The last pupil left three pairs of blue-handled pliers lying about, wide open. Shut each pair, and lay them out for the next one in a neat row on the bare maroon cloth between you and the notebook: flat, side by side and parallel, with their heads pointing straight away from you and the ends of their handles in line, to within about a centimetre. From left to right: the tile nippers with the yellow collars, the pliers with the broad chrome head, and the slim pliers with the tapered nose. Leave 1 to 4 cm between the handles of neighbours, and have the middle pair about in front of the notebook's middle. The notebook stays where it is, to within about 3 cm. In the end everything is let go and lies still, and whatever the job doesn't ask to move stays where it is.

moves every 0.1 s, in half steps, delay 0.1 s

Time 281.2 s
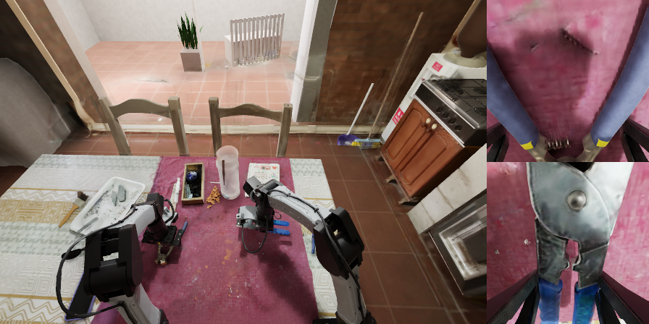C547 R516703349498600504504496600051 L419716334501600498600499490098

R496480506
R496486506502500502490
R498490502
R496490504
R496490504
R496490504
R496490502
R498490502
R498488504
R498490502
R496490502
R496490502
R498490504
R498490504
R498490502
R498488502
R498480502502508502490 L500500500500500500460
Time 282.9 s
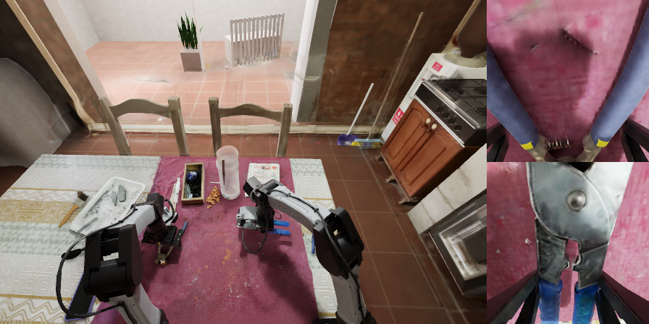C547 R516703348498600504504496600051 L419716334501600498600499490098

R498472502504514504490 L500500500500500500460
R500470502506528506490 L500500500500500500460
R504466500506542506490 L500500500500500500460
R509466493504552504490 L502500500500500500460
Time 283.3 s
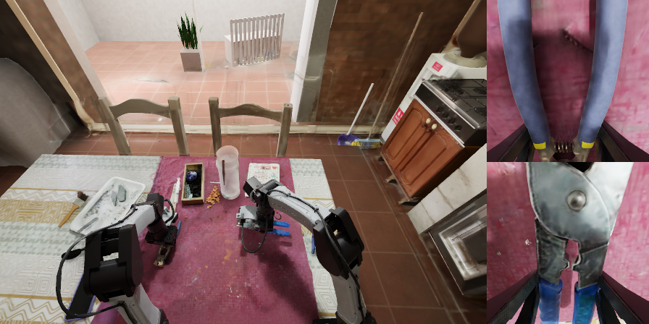C547 R516704348498600504508497600051 L419716334500600498600499490054

R509462493504556506490 L502500500500500500460
R510460495506556506490 L500470498506500500460
R508458495507556508490 L502440496512500501490
R506456500509546507490 L502432498516500503490
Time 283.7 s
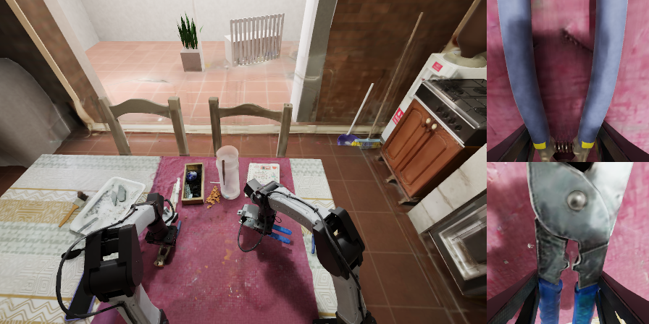C547 R518705346501600502533498594051 L419715334500600498600499490054

R506456498507546508490 L502412502522500504490
R508456495506550506490 L502406496522500504490
R508458495506556506490 L502422494518500503490
R509458493506558506490 L502444500514500503490
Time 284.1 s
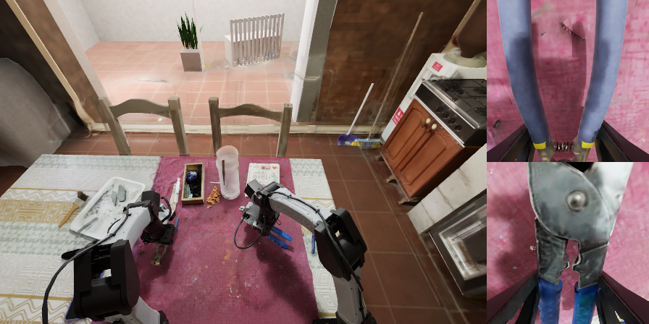C547 R519705345502600501553498585051 L420705332499600505600502490054

R510458495507560508490 L502480500504500500490
R511458493507560508490 L502504496496500498490
R512458495507560508490
R512458495507562508490
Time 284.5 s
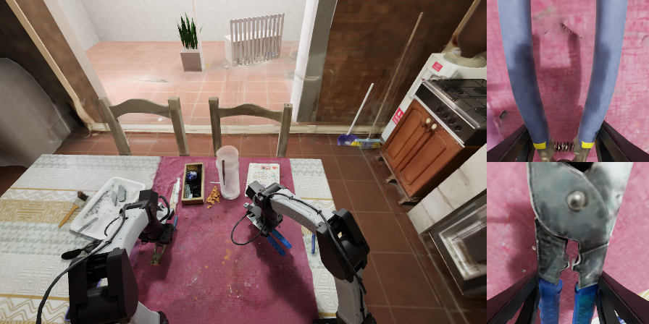C547 R521705343503600500573498569051 L420702332498600507599502490054

R512460497507562508490
R512460497507562508490
R512460497507562509490
R512460497505564510490 L500496502
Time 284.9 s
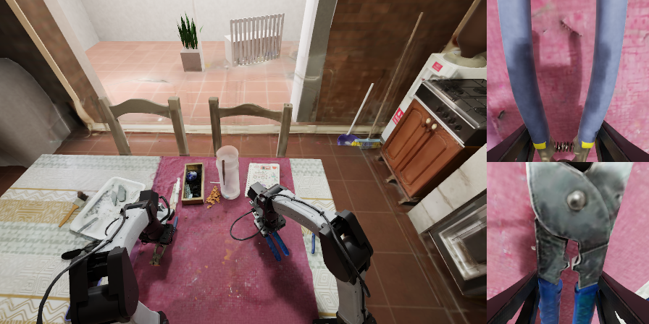C547 R523704341503600499588498547051 L420702331499600506599502490054

R512466497505560510490 L500496504
R508472499505554510490 L500496506
R506494500505540508490 L498496506
R500508504505526508490 L498494504
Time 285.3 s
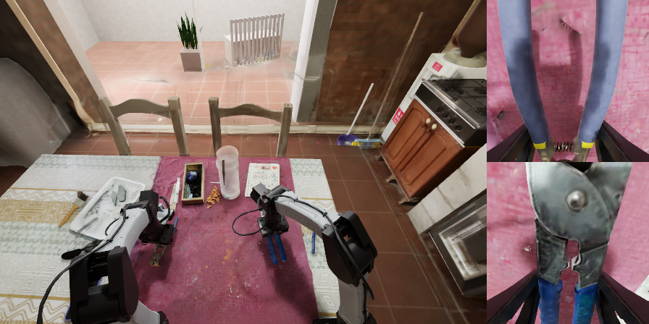C547 R526705339504600497597497523051 L420703331499600506599502490054

R500512504504518506490 L498494506
R500512504502512504490 L498494506
R500512504500510504490 L498494506
R500510504500508504490 L498494506
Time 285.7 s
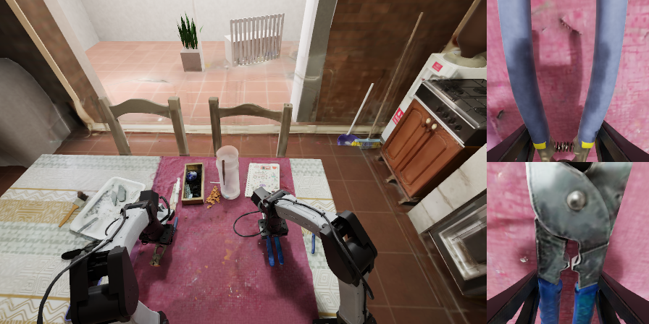C547 R526709339503600498598497517051 L420703331499600505599502490054

R500512502498508502490 L498494506
R500512502498506502490 L498494506
R500512504500506504490 L498494506
R500512504500506504490 L498494506
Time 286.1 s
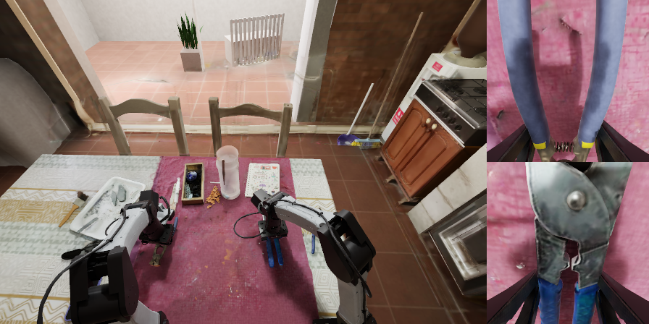C547 R526712339503600498599497516051 L420703331499600505599502490054

R500512504500506502490 L498494506
R500508504500506502490 L498494506
R500502504500506502490 L498494506
R500498504498506502490 L498496504
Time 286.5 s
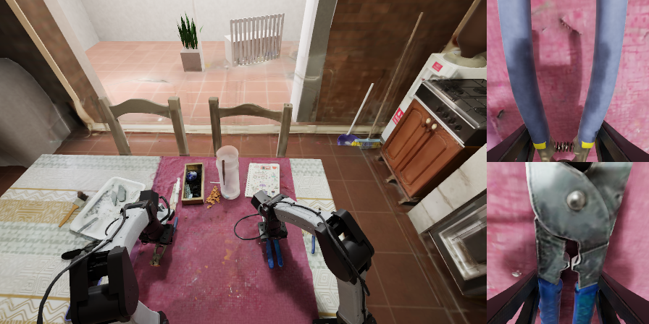C547 R526715339503600498599497516051 L420702331499600505599502490054

R498494504500506504490
R498494506500506504490
R498492506500506504490
R498492506500506504490
R498492506500506504490
R498492506500506504490
R498492506500506504490
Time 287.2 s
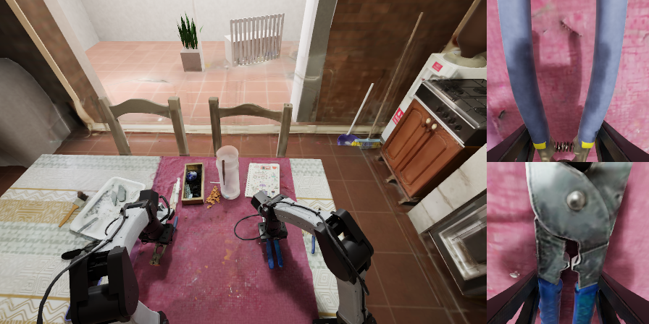C547 R526715339503600498599497516051 L420702331499600506599502490054

R498492506500506502490
R498492504
R496492504
R496492506
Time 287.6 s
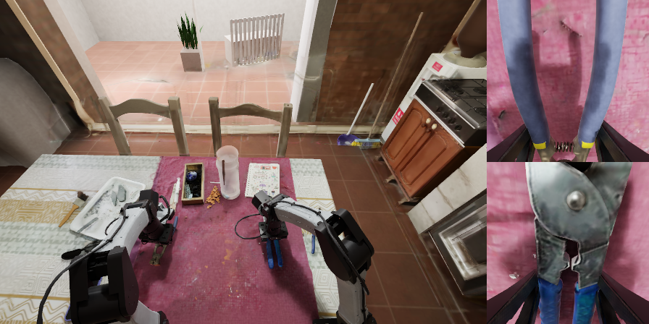C547 R526715339502600497599498514051 L420702331499600506599502490054

R498502504 L516490501502506500490
R500510502498502498490 L532482499504512502490
R500510500498502498514 L558484495504524502490
R500508500498502498514 L578484492504532500490
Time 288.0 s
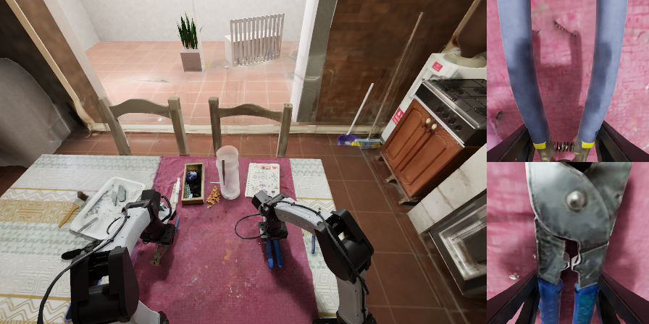C547 R526716339503600497599498514052 L423702331499600505599502486054

R500506500498502498512 L571488486502530500490
R500502502 L573496478498530500490
R498496502500502500500 L578502474496532498490
R496494504 L572504472496530500490
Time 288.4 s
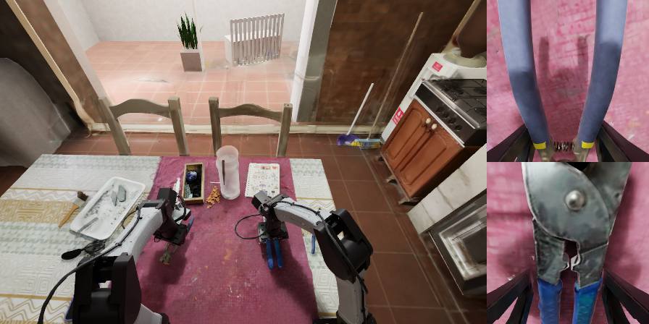C547 R526716339503600497599498513064 L435700331500600506595502469054

R496494506502500502500 L575502478496530500490
R496492506 L577502484496530500490
R496492506 L575500490498528500490
R493468511508500505500 L576500492498528500490
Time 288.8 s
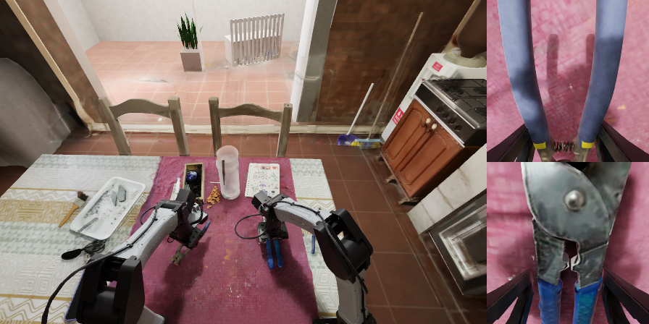C547 R526716339503600497599498513064 L448700330501600505588502452054

R489444515515500511500 L579502490496530500490
R487430519519500513500 L573506488494528500490
R486406523519500515500 L555506488496522500490
R486396523517500513500 L541506491496516500490
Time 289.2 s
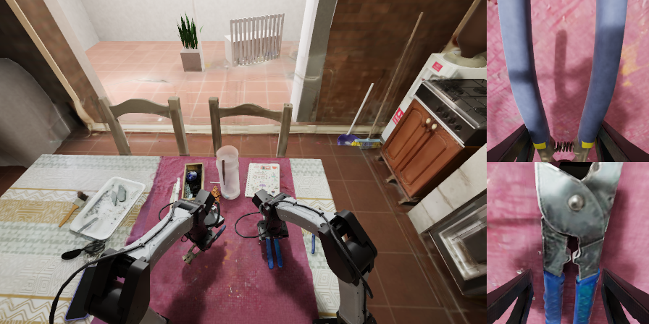C547 R526712340500600500599500513064 L460699328501600504578502438054

R482392527517500511500 L533504491496514500490
R512422523513502507535 L524506494498532500490
R545452512506504504535 L514506495498550502490
R550474504502504500516 L508506495498548502490
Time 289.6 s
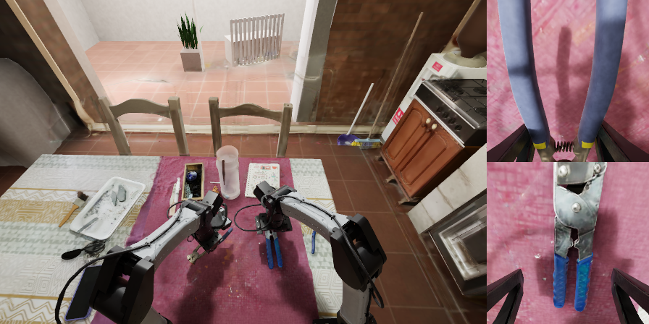C547 R526701342497600504599503511090 L465699328501600503571502430054

R562484501502502500500 L506506496498564502490
R570486500502500500500 L506506498498578502490
R579484504502502500500 L506506498498588504490
R581482508502502500500 L506506498500596504490
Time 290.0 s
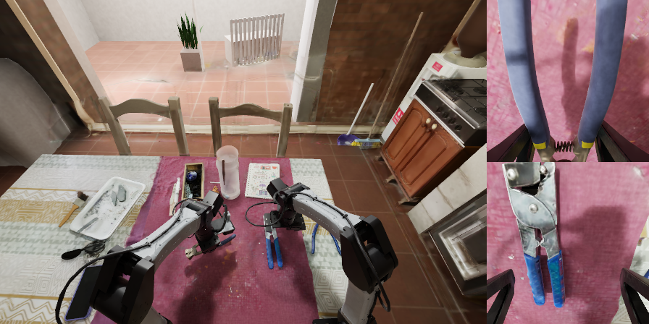C547 R537701343498600502600502505098 L465699328501600503546502411054

R581484506502500498500 L504506496500600504490
R579486504502498498500 L504506496498598504490
R581486506502498498500 L504506494498600504490
R583484506502498498500 L504506496500604504490
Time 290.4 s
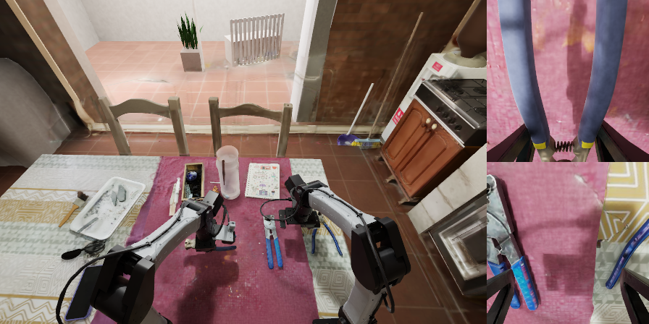C547 R551701346499600502600501500098 L465699328500600503502503400054

R581484504502498498500 L504506496500600504490
R579486510504498498500 L504506496498590504490
R578486518504498498500 L504506494498578502490
R578486522504498498500 L506506496498570502490
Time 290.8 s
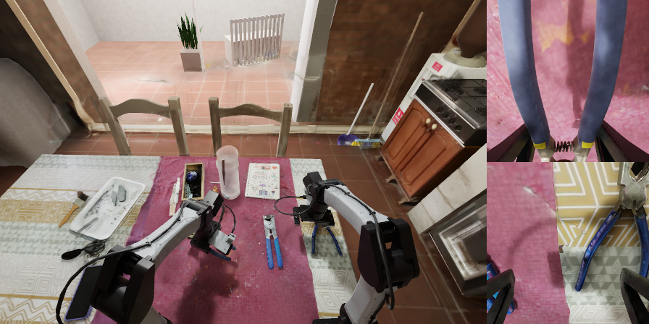C547 R563700348499600501600501495098 L465699328500600503461503408054

R580488522504498498500 L501526484494548502490
R574490522504496496500 L496544476492530503490
R558492520502496496500 L494552470488514503490
R533508507500494496500 L494558468486508505490
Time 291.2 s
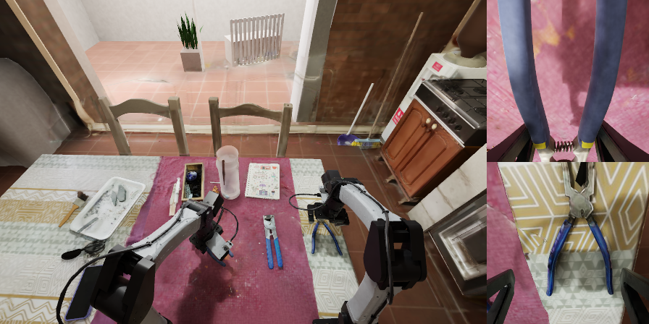C547 R578700350499600502600501491098 L465701328500600504438503422054

R516520499498492496500 L496556474490504503490
R509526491494492496500 L498554478492502503490
R507532485492494497500 L496548476490502503490
R509532485492496497500 L496544476490502503490
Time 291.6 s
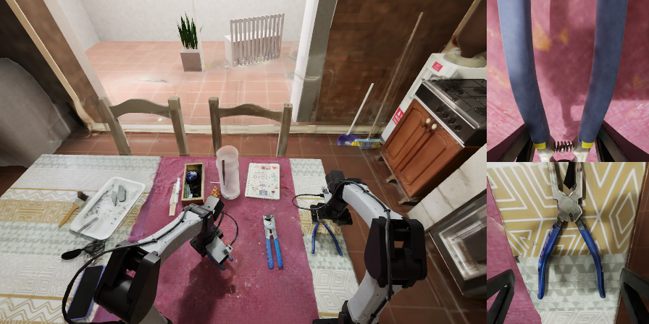C547 R580702350500600501600501492098 L465706327499600502436501423054

R507526489496496496500 L498540476492502503490
R507522491 L496540476492502501490
R505520492 L496540476490502503490
R506518494 L496540474490502503490
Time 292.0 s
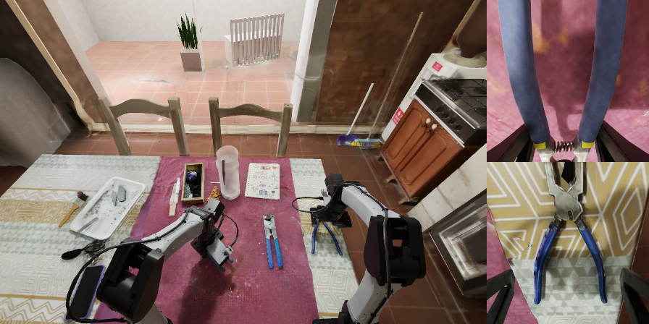C547 R580705349499600500600500492098 L465709327499600502436501423054

R506516494 L496538476490502501490
R506514494496496496500 L496530476492502501490
R506512494496496496500 L496526476492502501490
R506510494 L496524476492500501490
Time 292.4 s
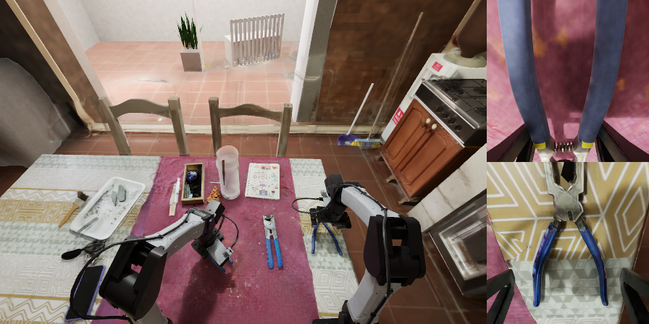C547 R580706349499600500600500492098 L465712327499600502436501423054

R506508496 L496522476492500501490
R506508496 L496522476492500501490
R506508496 L496522476492500501490
R506508496 L496522476492500501490
R506508496 L496522476492500501490
R506508496 L496522476492500501490
R504506496 L498516480492500501490
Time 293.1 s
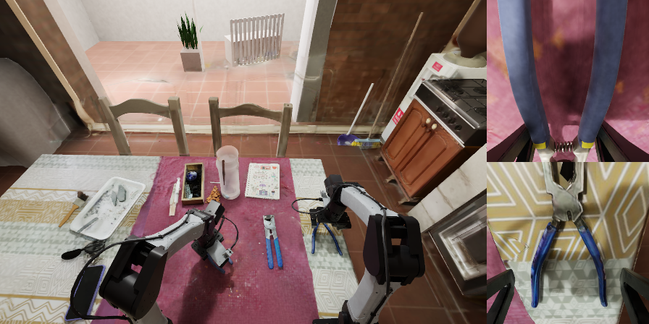C547 R580707348500600499600500493098 L464713326499600501436500424054

R502504498 L501510488
L504504494
L504504494
L504504496
L504504494
L504504494
L504502496
L504502496
L504502496
L504502496
L504502496
R500508502 L503514490494500500490
R498518506 L501526486490500503490
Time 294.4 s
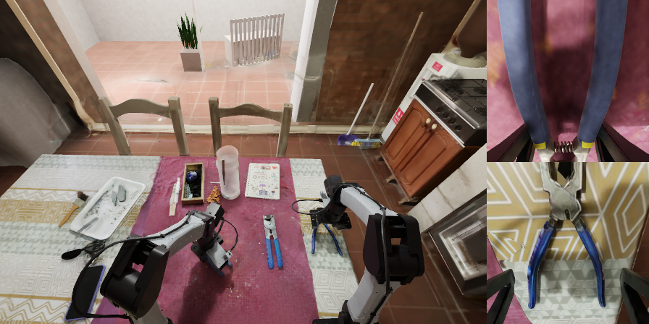C547 R581707348501600498600499494098 L464714324498600499435498424054

R498532504 L499522488490500503514
R498542500 L499514490494500502514
R498538496 L499510492496500500512
R498532496 L502506498
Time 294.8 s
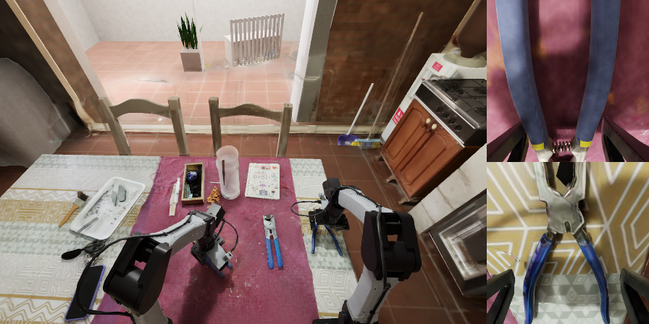C547 R581713349501600499600499494098 L464716324497600496435495424066

R498516498 L502506498
R498506498 L502504498500500500500
L507476508512500495500
L509448517521500490500
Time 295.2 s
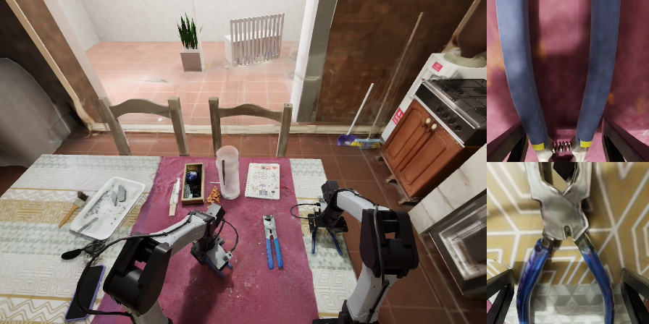C547 R581716349501600498600499494098 L464716324497600496435495424066

L509448515521500490500
L510434519517500493500
L509428517512500495500
L512416525512500495500
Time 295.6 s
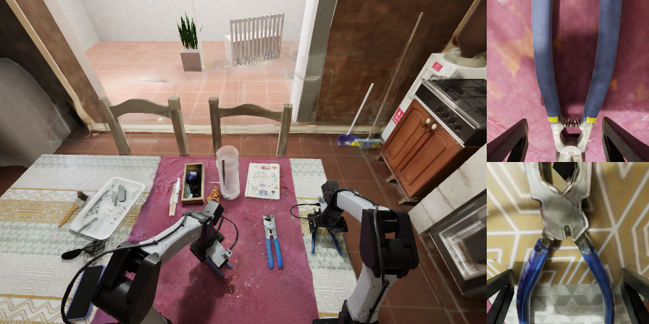C547 R581716349501600498600499494098 L465709325501600504435503424066

L510406525513496493509
L505406518512494495509
L499440508502484498505
L495472510496474500500
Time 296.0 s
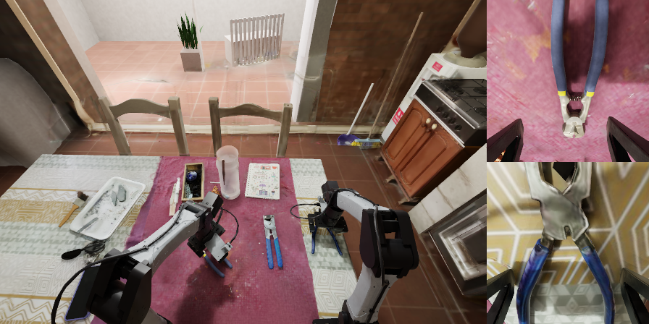C547 R581716349501600498600499494098 L465697327502600505436505424075

L492490507494472500500
L492496507494474502500
L494496506498456500500
L495494510500436498500
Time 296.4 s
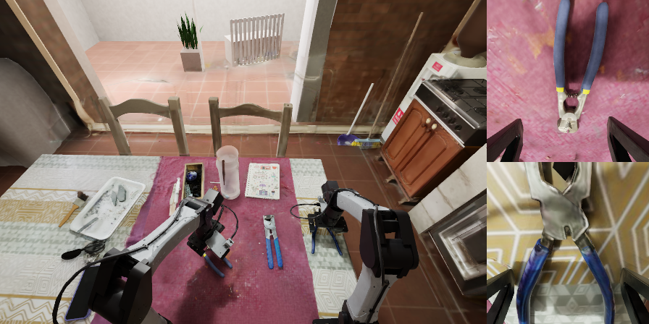C547 R581716349501600498600499494098 L465695326500600502443502418075

L495494510500404498500
L495494510500378496500
L495494510500360496500
L495494510500352496500
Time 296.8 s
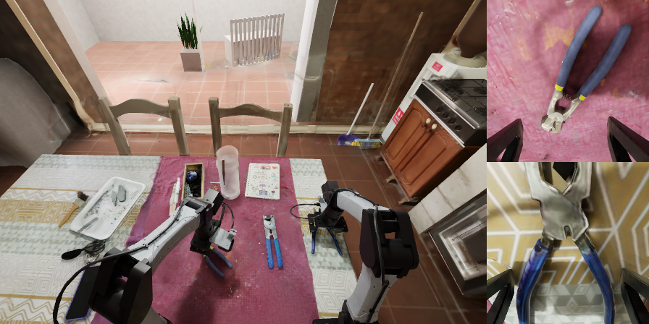C547 R581716349501600498600499494098 L465695326501600502482502402075

L495494510500348496500
L495494510500346496500
L495494510500346496500
L495494510498344496500
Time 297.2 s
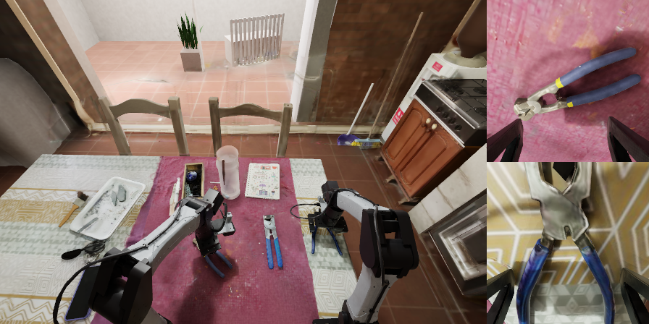C547 R581716349501600498600499494098 L465695326501600501550501413075

L495494510498344496500
L495494510500344496500
L495494510500344496500
L493494511500344496500
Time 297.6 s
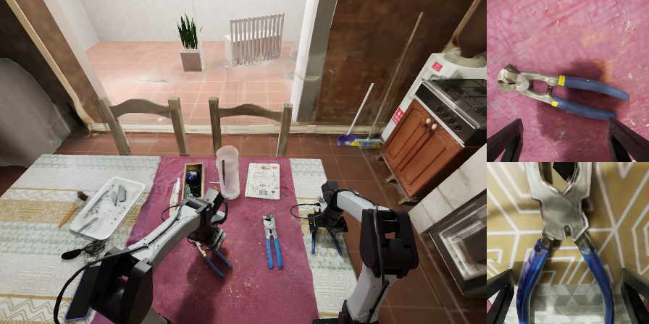C547 R581716349501600498600499494098 L466696326502600501595499468075

L493494509500344496500
L491494509498344498500
L491494509498360498500
L491494511500378500500
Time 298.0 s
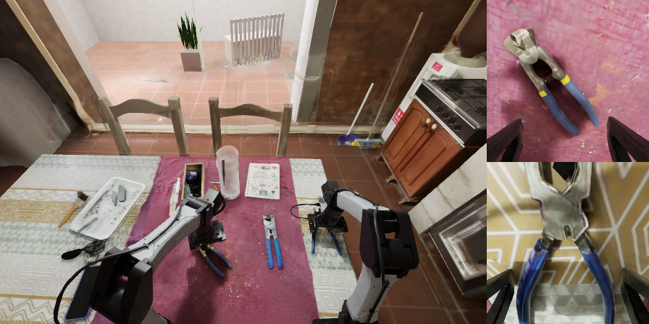C547 R581716349501600498600499494098 L466696326502600501592497538075

L488506503498416502500
L484516497496446504500
L481526489494470506500
L481526487494482506500
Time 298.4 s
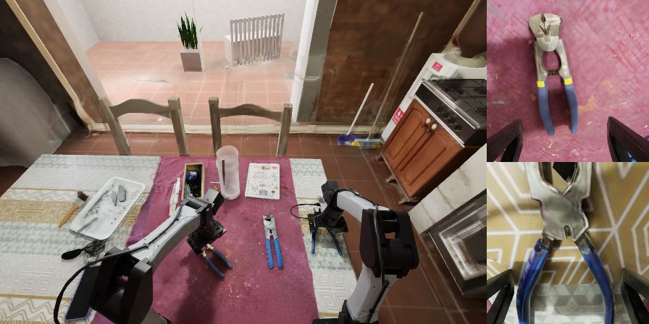C547 R581716349501600498600499494098 L466696326503600501572497569075

L484526495496488506500
L486524501498490504500
L486526499498492504500
L486526499498492504500
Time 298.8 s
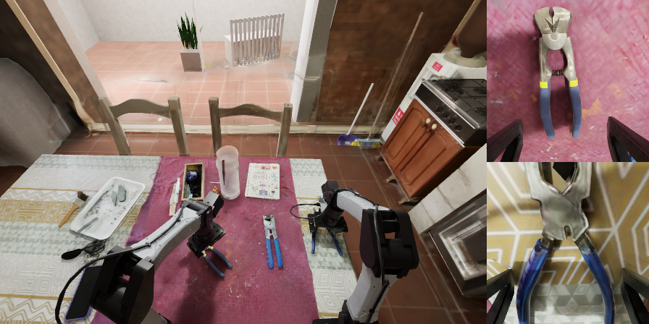C547 R581716349501600498600499494098 L466699325502600499569499573075

L486524499498494506500
L486526499496494506500
L486524499496494506500
L486518499498494506500
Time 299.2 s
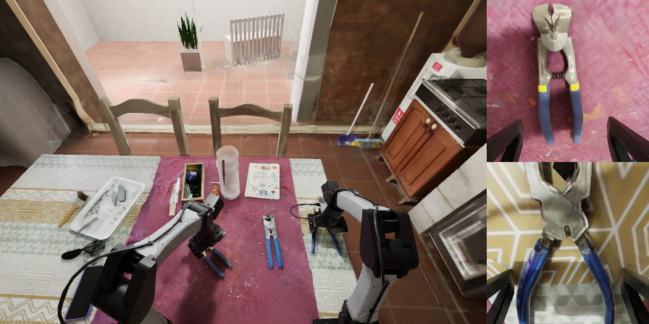C547 R581716349501600498600499494098 L466702325502600499569499573075

L486512499498494504500
L486508499500494504500
L486508501500494504500
L486508501500494504500
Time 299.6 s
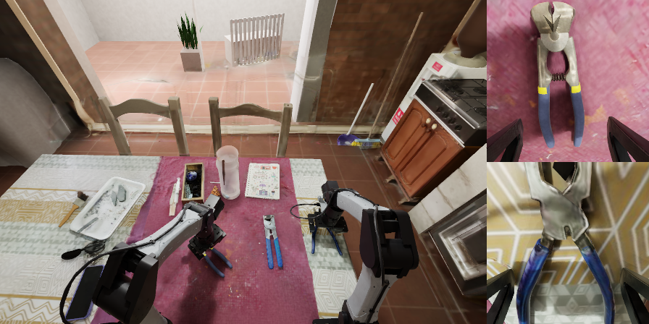C547 R581716349501600498600499494098 L465703325502600498569500573075

L486506501500494504500
L486506501500494504500
L486506501500494504500
L486506501500494504500
L486506501500494504500
L486506501500494504500
L486504501500494504500
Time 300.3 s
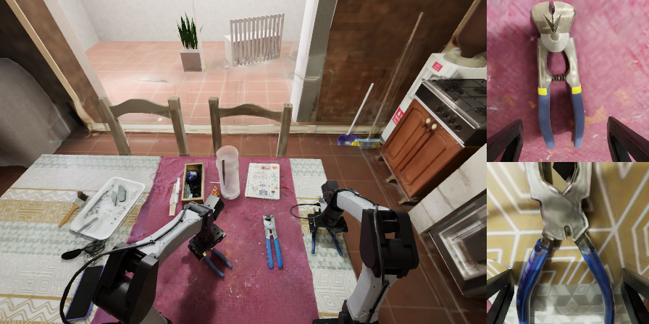C547 R581716349501600498600499494098 L465703325502600499568500573075

L490502501500496504500
L492500503
L492500503
L492500503
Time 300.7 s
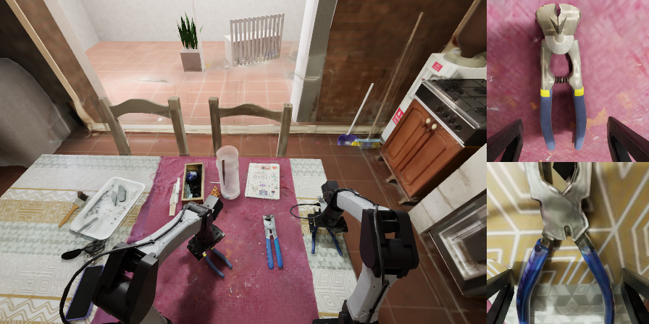C547 R581716349501600498600499494098 L465704324502600498567500574075

L492500503
L494500502
L494500502
L494500502
L494500502
L494500502
L496500500
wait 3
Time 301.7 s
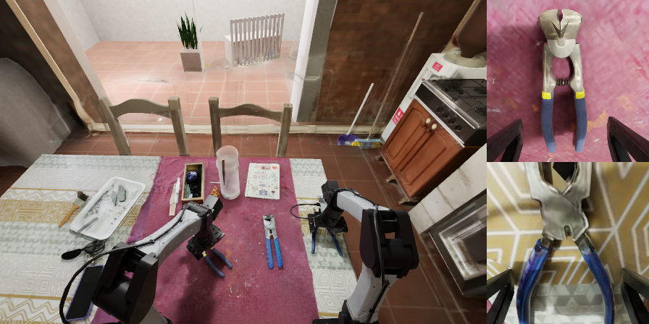C547 R581716349501600498600499494098 L464704325501600499567501574075

hold
R500500502500500502460 L500514496
R500500500500500502460 L502526494
R500500500500500502460 L501546492
R500500500500500502460 L501558492
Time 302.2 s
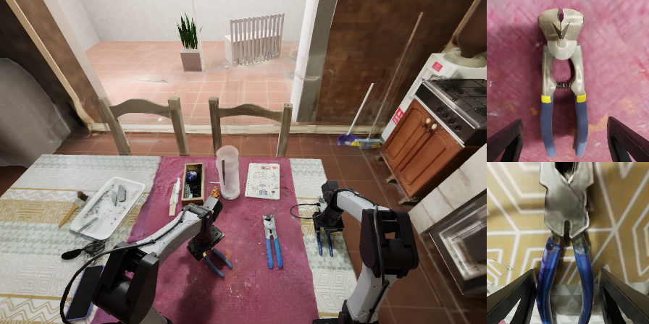C547 R581716349501600498600499494059 L464705325501600499567500575075

R500500500500500500460 L501558492
R500500500500500500460 L501550492
R500470500506500502460 L504528494
R500442498512500501490 L504514494
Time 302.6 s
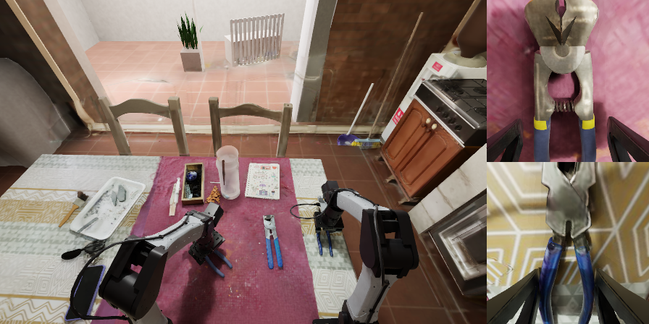C547 R581716349501600498600499494051 L464714324501600499566500575075

R500432500514500501490 L504504498
R500428502516500501490 L504504498
R500438498514500501490 L504504498
R500446496512500501490 L504504498
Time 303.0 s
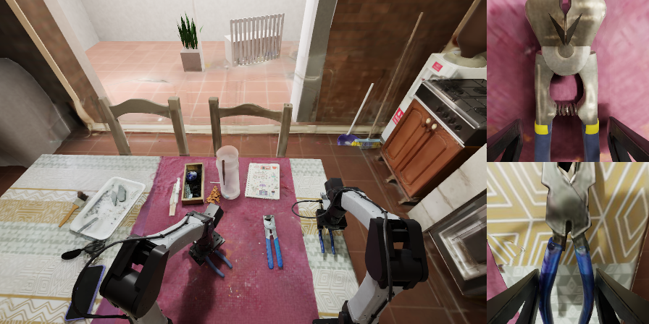C547 R581708348501600504600499494051 L463715324500600499566501575075

R500450496510500501490 L504504498
R500466498508500501490 L504504498
R500474498 L504504498
R500476498
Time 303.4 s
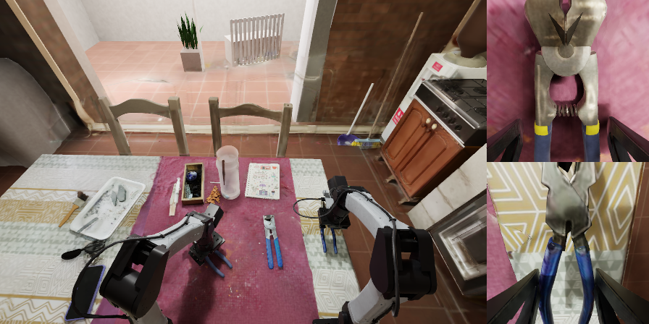C547 R581702347501600508600500494051 L463715324500600499566501575075

R500486498
R500494500500500500490
R500502500498500500490
R500508500496500500490
